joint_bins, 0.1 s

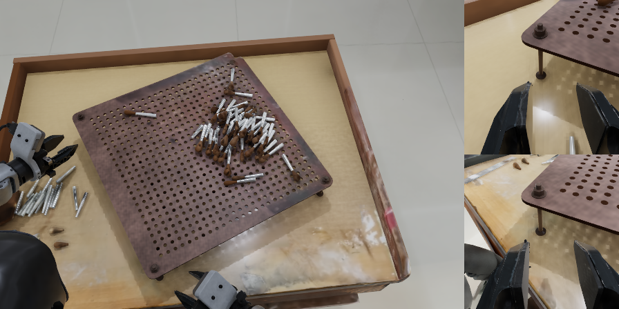R joints 54 -49 -25 -41 42 -7 51, 128 -142 52, 50 79 -34, 84 -54 -1, 35. L joints -84 74 -95 4 -92 -4 -1, 418 131 56, 80 -49 -36, -52 -85 -1, 36. Camera -49 -223 788, 52 1 -86, 1 -100 0

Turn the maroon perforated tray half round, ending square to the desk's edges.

130 129 128 125 127 128 127 114 128 127 128 131 127 129 128 113
